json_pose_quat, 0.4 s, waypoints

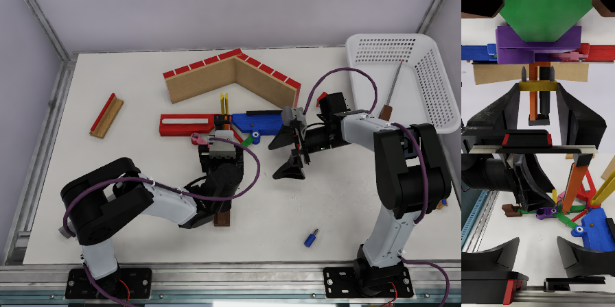R 289 -97 76, -10 95 -29, 99 6 -15, 88. L 320 32 77, 98 -3 -18, 3 100 0, 53. Camera -177 -14 929, 50 3 -87, 0 -100 -3
{"right": {"position": [0.289, -0.097, 0.076], "rotation": [0.473, -0.581, -0.552, -0.366], "gripper": 0.088}, "left": {"position": [0.320, 0.032, 0.077], "rotation": [0.641, 0.011, 0.767, -0.009], "gripper": 0.053}}

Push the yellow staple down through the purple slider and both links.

{"right": {"rotation": [0.472, -0.583, -0.552, -0.363]}, "left": {"position": [0.320, 0.032, 0.069], "rotation": [0.641, 0.011, 0.767, -0.010], "gripper": 0.013}}
